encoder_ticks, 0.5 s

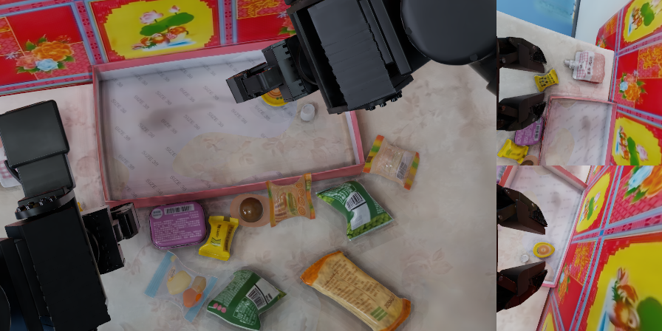R joints -62 -19 57 -71 -92 58 -45, 599 -44 71, 48 15 -86, 31 -95 1, 52. L joints -74 52 -104 -112 123 1 63, 466 184 29, 46 7 -88, 15 -99 0, 39. Camera 171 57 790, 41 -7 -91, -16 -99 0
1343,1833,2697,1246,1002,2712,1531,52,1202,2643,866,772,3447,2064,2766,39

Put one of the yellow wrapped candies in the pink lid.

1343,1833,2697,1246,1002,2712,1531,52,1214,2633,859,790,3434,2057,2750,38
